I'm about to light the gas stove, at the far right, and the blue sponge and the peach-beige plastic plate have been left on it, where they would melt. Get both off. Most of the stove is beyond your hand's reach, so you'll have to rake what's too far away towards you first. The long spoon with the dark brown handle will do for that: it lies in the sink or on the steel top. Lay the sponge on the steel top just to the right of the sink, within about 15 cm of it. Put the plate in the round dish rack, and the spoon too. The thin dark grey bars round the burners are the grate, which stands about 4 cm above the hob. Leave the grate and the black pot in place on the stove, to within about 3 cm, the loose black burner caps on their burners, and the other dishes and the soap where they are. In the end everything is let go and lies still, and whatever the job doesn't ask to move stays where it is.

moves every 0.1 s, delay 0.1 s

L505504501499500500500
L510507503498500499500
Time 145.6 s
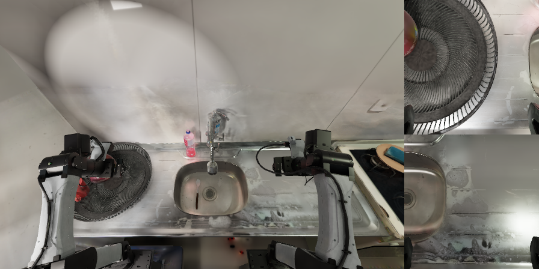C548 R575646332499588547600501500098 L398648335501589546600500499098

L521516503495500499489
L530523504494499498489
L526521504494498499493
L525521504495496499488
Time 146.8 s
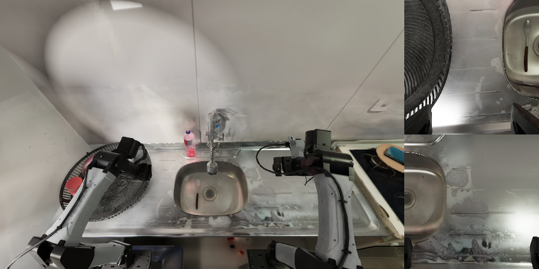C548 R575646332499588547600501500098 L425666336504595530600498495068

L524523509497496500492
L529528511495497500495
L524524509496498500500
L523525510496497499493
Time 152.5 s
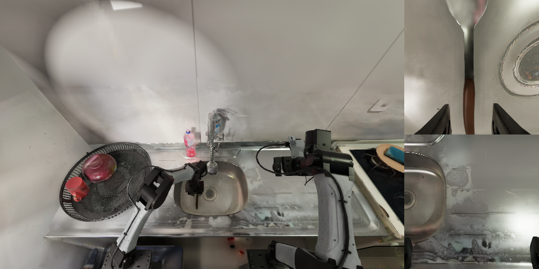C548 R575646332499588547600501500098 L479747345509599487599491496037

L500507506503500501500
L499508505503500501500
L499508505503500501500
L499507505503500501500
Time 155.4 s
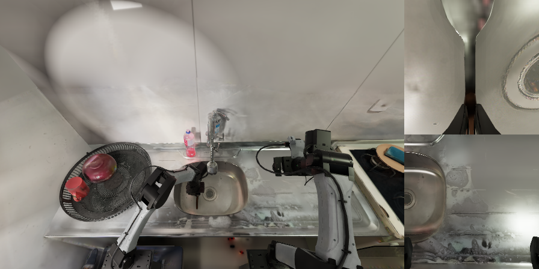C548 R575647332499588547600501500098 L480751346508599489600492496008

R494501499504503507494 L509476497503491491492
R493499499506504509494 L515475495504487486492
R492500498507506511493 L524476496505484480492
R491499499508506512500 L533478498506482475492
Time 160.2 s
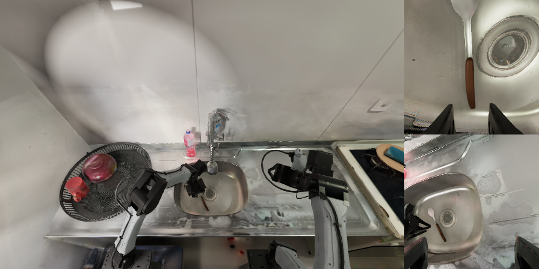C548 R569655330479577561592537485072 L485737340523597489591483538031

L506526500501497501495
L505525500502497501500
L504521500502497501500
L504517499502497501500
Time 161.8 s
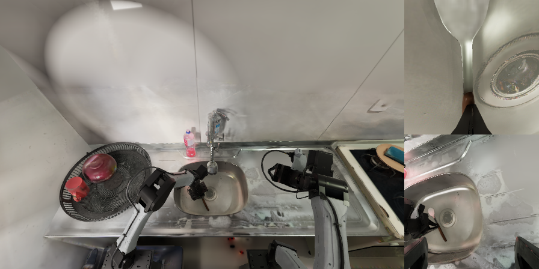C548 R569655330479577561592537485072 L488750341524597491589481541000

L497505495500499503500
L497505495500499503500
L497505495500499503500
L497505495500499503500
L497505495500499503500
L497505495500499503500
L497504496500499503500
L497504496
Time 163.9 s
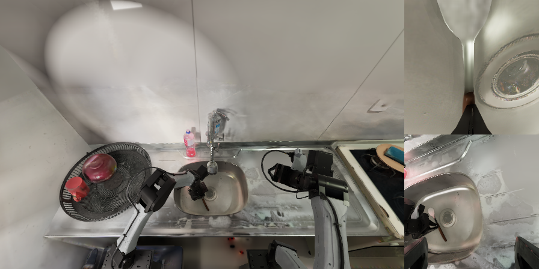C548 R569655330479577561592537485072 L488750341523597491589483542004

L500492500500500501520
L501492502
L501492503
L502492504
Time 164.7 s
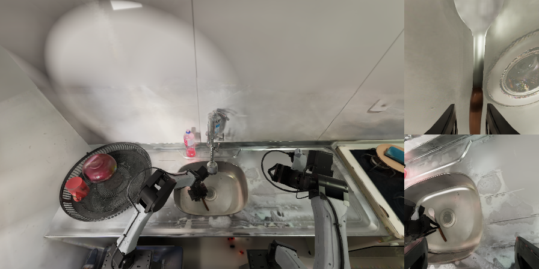C548 R569655330479577561592537485072 L487750339520597489590486542027

L504507500498501505500
L500513496497501506500
L496515494496501506500
L496511494497500505500
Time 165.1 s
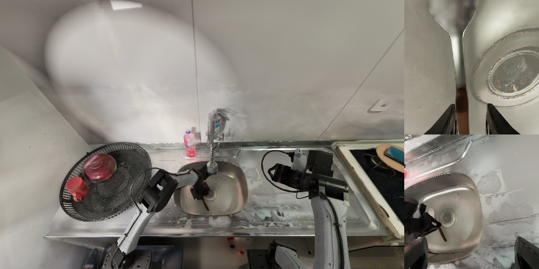C548 R569655330479577561592537485072 L489750340517598489591488541027

L497507497498500503500
L499505499
L499504499
L499505499
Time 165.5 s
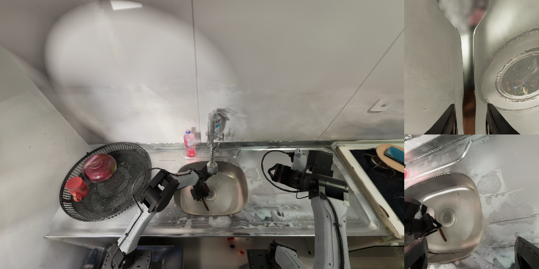C548 R569655330479577561592537485072 L488751339515598488591491541027

L499505499
L499505499
L500503499
L500501500
hold
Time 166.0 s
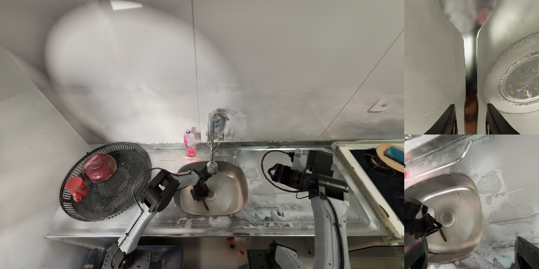C548 R569655330479577561592537485072 L488752339514598487591492541027

hold
hold
L500501500500500500473
L500500500500500500473
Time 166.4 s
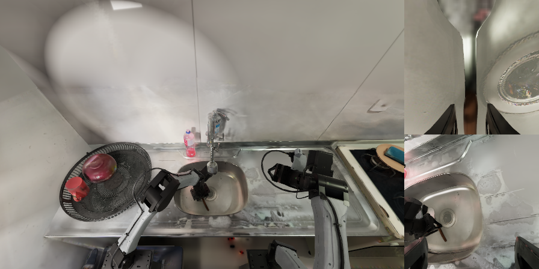C548 R569655330479577561592537485072 L488752339514598487591492541019

L500500500500500500488
L500500500500500500490
L500500500500500500490
L500500500500500500490
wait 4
R499500500500500501464 L500494500501500498490
R498500500500499501464 L500488500502500496490
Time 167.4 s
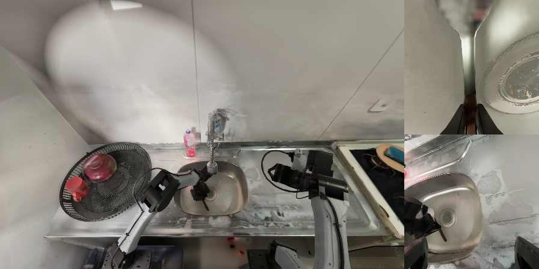C548 R569655330479577561592537485064 L488752339514598487591492541011

R497500500500499502480 L500477500503499491490
R497500499 L499466501505498486490
R496500499499499503500 L502454503506495480490
R496501499499499503500 L508445510509493474490
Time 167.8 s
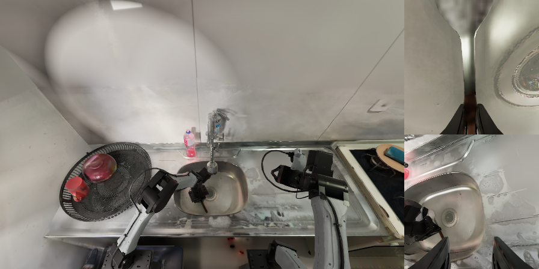C548 R568655330478576561591538486036 L486750336517598487590490541011

R494501499499498504500 L512442515511490470490
R493500499498497505500 L515444514512489469490
R491501499498497506500 L518446511513488470490
R491501499498497507500 L522444511515487471490
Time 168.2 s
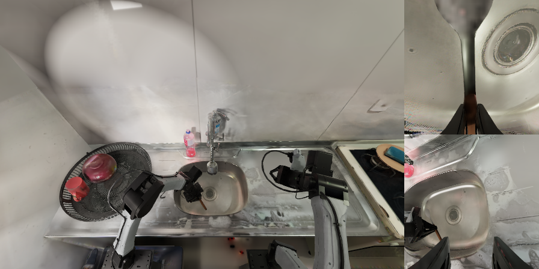C548 R566655330474576559590541487036 L484739335537593496582470549011

R491498499499497507500 L525440511517486471490
R490498498499497507500 L528437512518485472490
R489498498499497508500 L530436512519485473490
R489497498499496509500 L532436511520484474490
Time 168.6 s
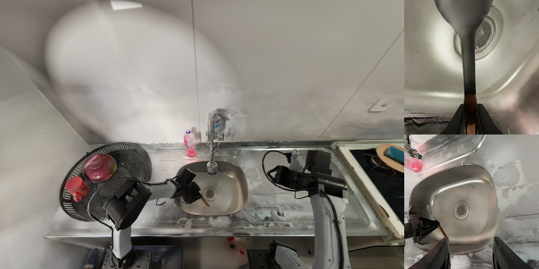C548 R563655329467575557588547490036 L487728335554583513566449556011

R488498498498496510500 L531438510521483475490
R488498498498496510500 L529438510521481475490
R488497497498496510500 L528438511521480475490
R488495497499496509500 L528437511521479474490
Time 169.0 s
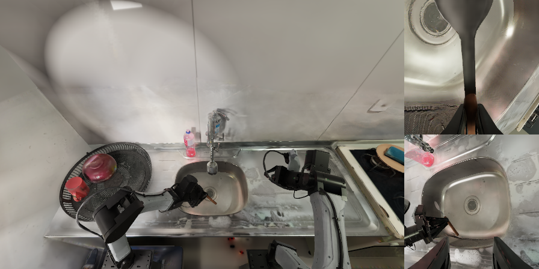C548 R560655329458573554584554492036 L495718333563571532549432555011

R488495497499496510500 L527437512521478474490
R489495497499496510500 L526436511521478473490
R489494497498496510500 L524435510520477473490
R489494497498497510500 L522436509519477472490
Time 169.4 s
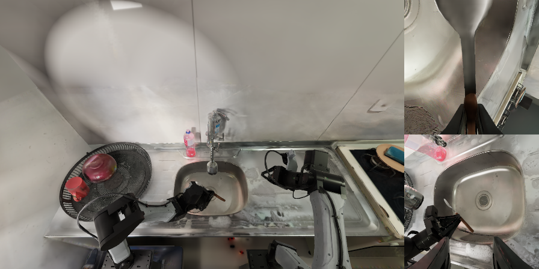C548 R556655328450569551579561495036 L505709332566554552528418550011

R490494498499497510500 L519440508518477473490
R491492498500498509500 L518444508517477473490
R492492498499498509500 L518446507516476473490
R492494498499498509500 L518442507516476472490
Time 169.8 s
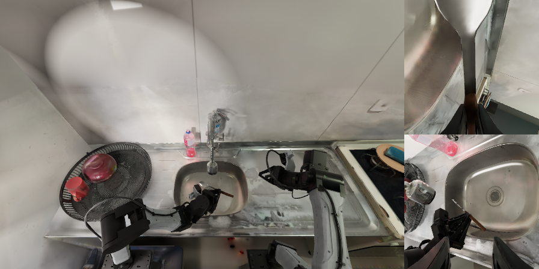C548 R553654327443566549574567497036 L513700331562535570505409540011

R493494498498498509500 L517439506516476471490
R493493498499498509500 L514440505515476471490
R494494498499499508500 L512443503513475472490
R496494499499499506500 L509447501511476472490
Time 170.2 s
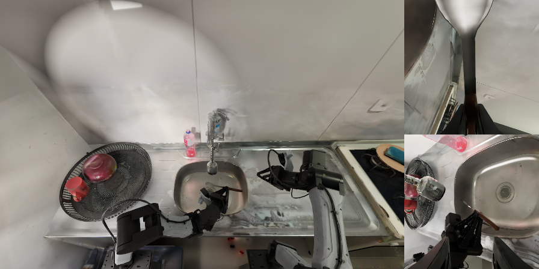C548 R551653327437562546569572498036 L522690330552513584481405526011

R498496499499500504500 L502457502508482478490
R499496499499500504500 L499462501506483480490
R499496499499500504500 L498466501505484482490
R499496499499500504500 L501468499505486482490
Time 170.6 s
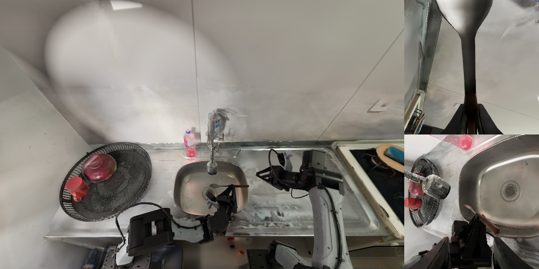C548 R550652326434560546567574498036 L527681329538499593461409515011

R500497500 L499474498504490486490
R500496500 L498477497503492488490
R501496500 L498478499503492489490
R500496500 L501478499503493489490
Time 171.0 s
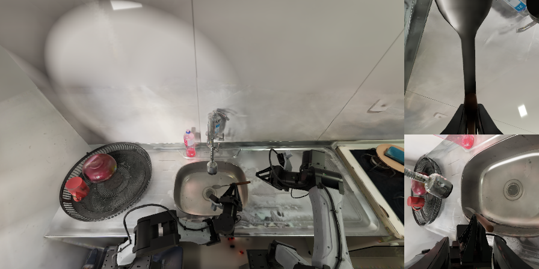C548 R549652326433559545566575498036 L528677329527493596450413508011

R500496500 L501480497503494490490
R500496501501500502500 L500482497502495491490
R500496501 L500483497502495491490
R500497501 L500482498502495491490
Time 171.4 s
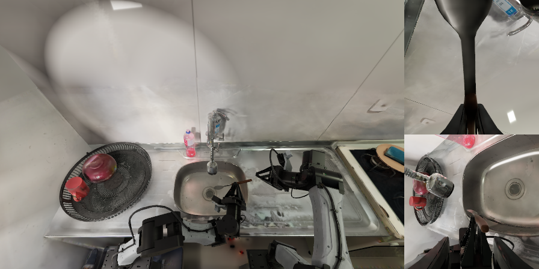C548 R549652326432558545564576498036 L530674329520491598445417503011

R500498500 L499485498502497493490
R500498500 L498487499502499495490
L497489499502500496490
L498489499502500496490
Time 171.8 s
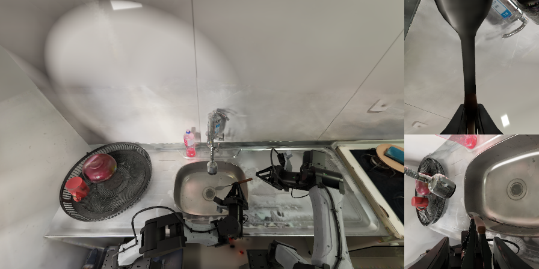C548 R549651326432558545564577498036 L530673328516490598441419501011

L498489499502500496490
L499489499502500497490
L499491499502501497490
L500493499
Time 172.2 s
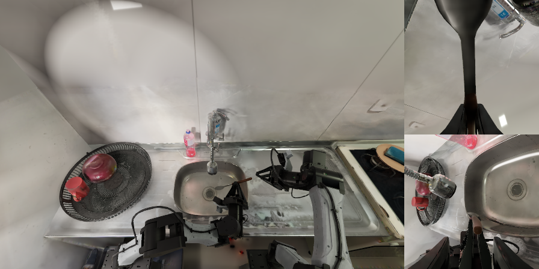C548 R549651326432557545563577498036 L530672328515489598440420500011

L501495500
L501496500
L502498500
L502498500
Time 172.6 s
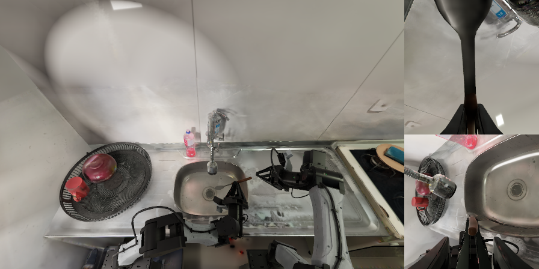C548 R549651326432557545564577498036 L529670328515488598439421500011

L502498500
L501498500
L501498500
hold
hold
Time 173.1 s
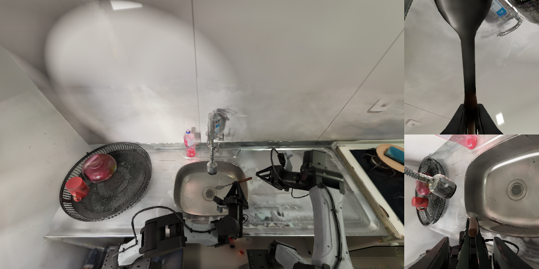C548 R549651326432557545564577498036 L530670328516487598439421500011

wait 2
R498502500
R495505501
R487511501
R483517502
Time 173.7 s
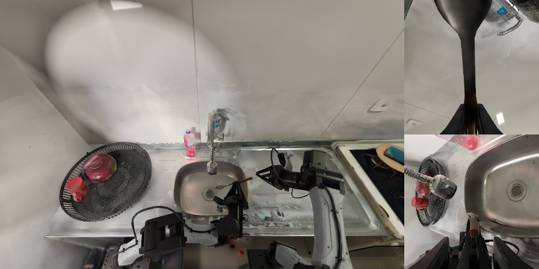C548 R549651326432557546564577499036 L530670328516487598439421500011

R484519503
R489517506498503499500
R492516508498503498500
R493516507498503498500
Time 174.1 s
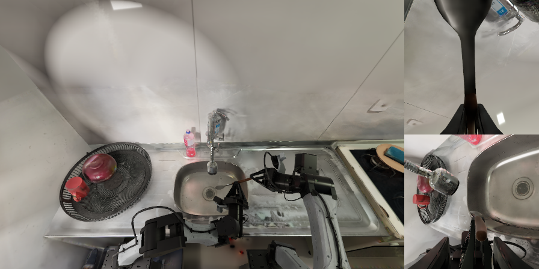C548 R543654326430556544562578500036 L530670328516488598439420500011

R494515507499503498500
R495514506499503498500
R496512505499503498500
R497511505499503498500
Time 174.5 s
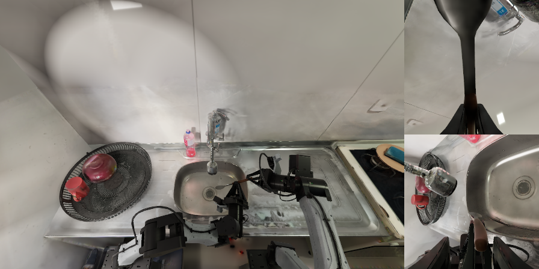C548 R540657326430556544563578499036 L530670328516488598439420500011

R496512505499502498500
R496513504499502498500
R497512504499502498500
R499510504500502498500
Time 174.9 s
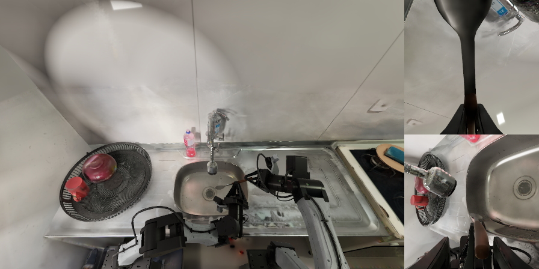C548 R539658327430557544563578498036 L530670328516488598439421500011

R500508503500502498464
R501508503500502498464
R499506502500501499484
R498505501500500499490 L502502499
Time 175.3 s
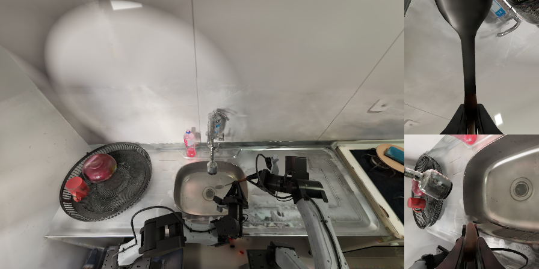C548 R539659327432558545564577497011 L530670328515487598438421500011

R498504501500500499490 L502502499
R498504501499500500490 L501501499
R498504500 L502501499
R499503500 L502501498
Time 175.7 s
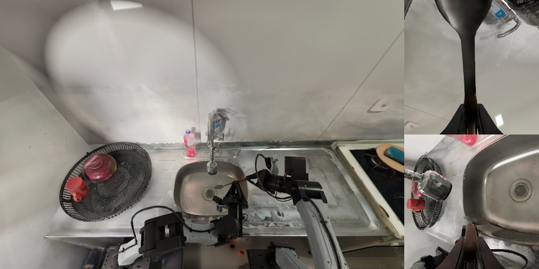C548 R539660328433558546564577498011 L529670329515488598439421499011

R499503499 L503500498
R500502499 L503500498
R500502499 L503500498
R500502499 L503500498
R500502499 L503500498
R500502499 L503500498
R500502499 L503500498
R500502499 L503500498
R500502499 L503500498
R500502499 L503500498
L502500498
R500502499 L502500498500501500530
L502500498500501500530
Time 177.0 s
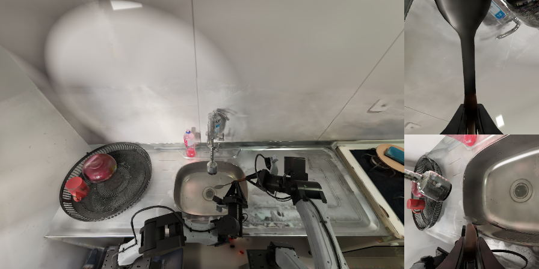C548 R539660328433558546564577497011 L529670329515488598439421500014

L501500499500500500523
R502495502 L493503506498495500500
R502493503504500499490 L489504510498493500500
R502493503504500499490 L489504511498493500500
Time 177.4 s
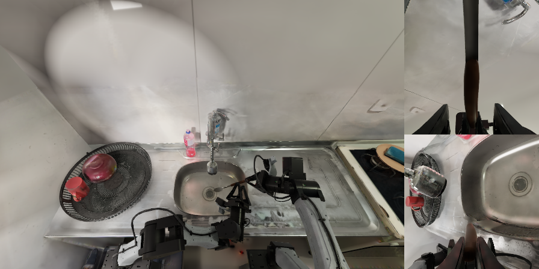C548 R538662327432559543564577495011 L533669325522486596439421503039

R502493503504500499490 L490504510498493500500
R501493503504500499490 L492503506498495500500
R501493502504500500490 L494505492499497501500
R501493502503501500490 L495507480
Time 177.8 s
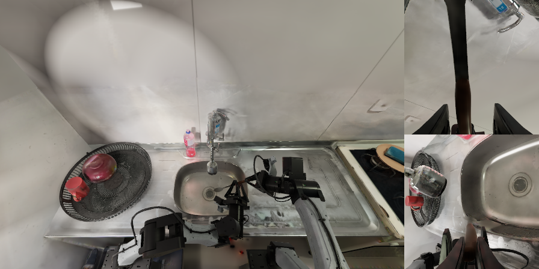C548 R538662327432559543564577496011 L531669328517487598438422500039

R505491504 L495507472
R509489506 L495510466
R520489510501502498490 L496510474
R527492512499503497490 L496509486
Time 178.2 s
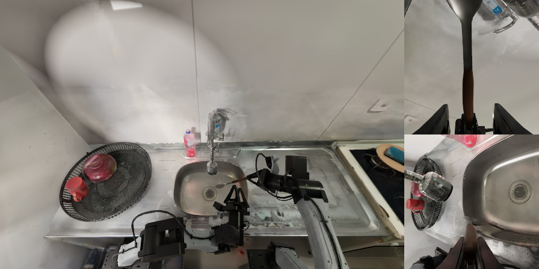C548 R541658329434558547565576499011 L529669321516487598437422500039

R533498514497506495490 L497509495500500503500
R535501515497507493490 L498510499500500504500
R530504512497507493490 L499511499500500504500
R533508514497509491490 L500509499500501503500
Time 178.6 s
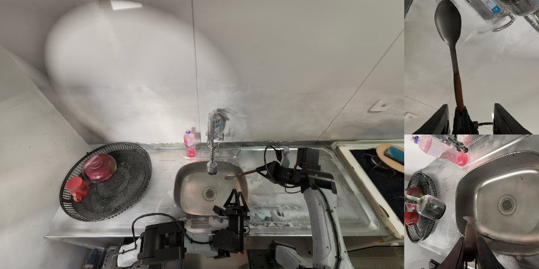C548 R551654335441560553569572495011 L529669318516487598437423500039

R537512515497511489490 L501507499
R537512515497512489490 L501506499
R541512517498513488490 L502503499
R544510518499514488490 L502502499
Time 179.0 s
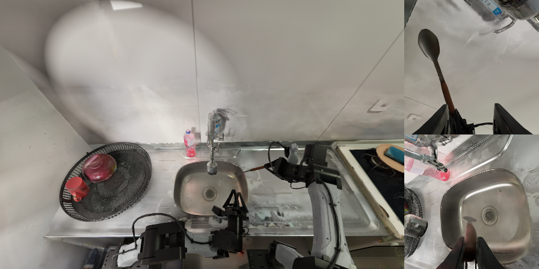C548 R561655339452565559575565488011 L528671318516487598438421500039

R544508518499514488490 L502501499
R546507517499514487490 L502500499
R548506516499514487490
R547506514499514488490
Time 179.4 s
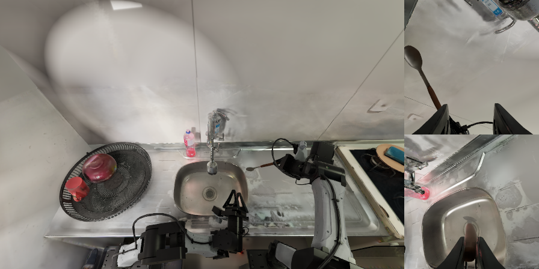C548 R573656344468570564579557478011 L528671318516488598438421500039

R549506512499515488490
R550505511498516487490
R549504510498515488490
R551503509499516488490
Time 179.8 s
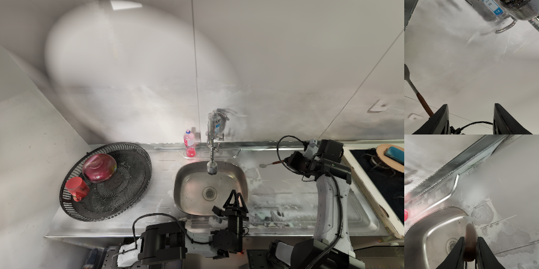C548 R586657347485572567581548467011 L528671318516488598438421500039

R553503507499516488490
R551503505498516488490
R552501504498516488490
R553500502498516488490
